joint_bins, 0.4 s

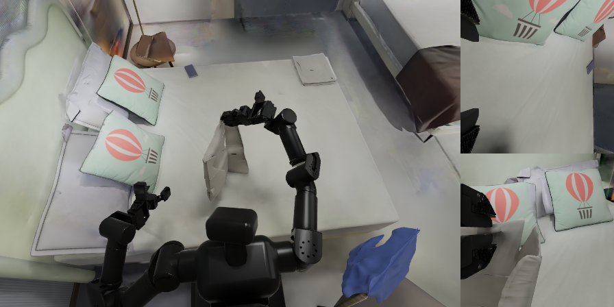R joints -89 -18 54 -38 -165 51 -56, 664 -1 445, 35 74 -58, -21 -54 -81, 10. L joints 28 47 48 -142 85 63 18, 408 358 279, 81 -15 -57, -16 -99 3, 82. Camera -92 15 1394, 51 -3 -86, -8 -100 -2

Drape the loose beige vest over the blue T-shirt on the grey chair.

137 129 108 126 129 116 114 0 128 128 128 128 128 128 128 255
